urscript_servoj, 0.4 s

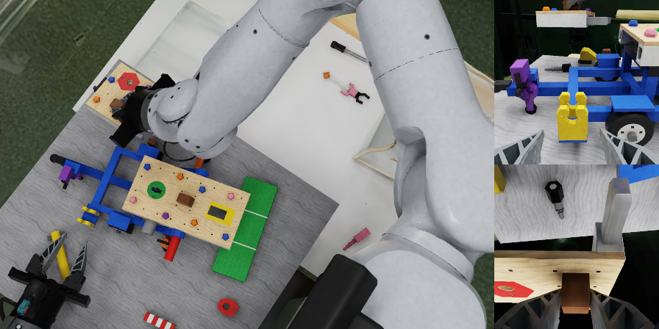R joints 9 -53 -48 -107 -48 20 39, 497 -129 265, 69 10 -71, -1 99 13, 16. L joints 45 -47 -2 -54 -62 -34 -51, 435 107 194, 25 -93 -27, -97 -26 0, 38. Camera 124 22 1240, 13 -19 -97, -83 -56 0
servoj([0.1553, -0.9234, -0.8412, -1.8709, -0.8355, 0.3457, 0.6756]) # right
rq_move(203) # right
servoj([0.7860, -0.8160, -0.0304, -0.9415, -1.0871, -0.5911, -0.8821]) # left
rq_move(131) # left

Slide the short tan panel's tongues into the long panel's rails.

servoj([0.1084, -1.2131, -0.7831, -1.8414, -0.8629, 0.3507, 0.8028]) # right
rq_move(255) # right
rq_move(129) # left
